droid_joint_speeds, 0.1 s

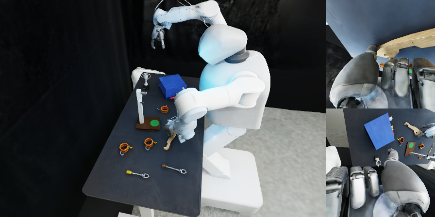R joints 159 -38 -80 70 -37 54 -17, 459 -451 349, -42 6 -90, -65 68 35, 95, tips -67 -39 198, -70 -150 198, -27 -76 98, -7 -80 92, 11 -87 83. L joints 107 -30 -69 111 -79 -41 -19, 311 80 11, -10 -32 -94, 95 -30 0, 49, tips -52 68 199, -53 129 200, -22 76 100, -3 78 94, 16 85 83. Camera 309 932 973, 7 -74 -67, -100 -10 0

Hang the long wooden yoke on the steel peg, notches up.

[0.00, 0.00, 0.00, 0.00, 0.00, 0.00, 0.00, 0.00, 0.000, 0.000, 0.000, 0.000, 0.000, 0.000, 0.000, 0.000, 0.000, 0.000, 0.000, 0.000, 0.000, 0.000, 0.000, 0.19, -0.07, -0.03, 0.17, 0.01, 0.07, 0.00, 0.98, 0.000, 0.000, 0.000, 0.000, 0.000, 0.000, 0.000, 0.000, 0.000, 0.000, 0.000, 0.000, 0.000, 0.000, 0.000]
